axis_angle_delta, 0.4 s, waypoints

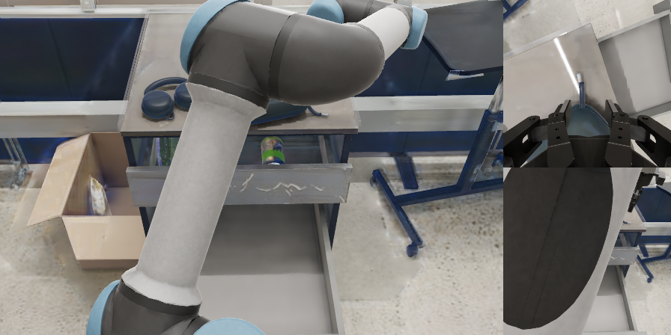R 756 -232 105, 4 10 -99, -93 37 0, 42. Camera -283 -12 829, 72 -3 -69, -4 -100 0

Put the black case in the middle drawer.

position: 1.3 0.0 0.0; rotation: -0.13 -0.29 0.95 1.0; gripper: 4.1
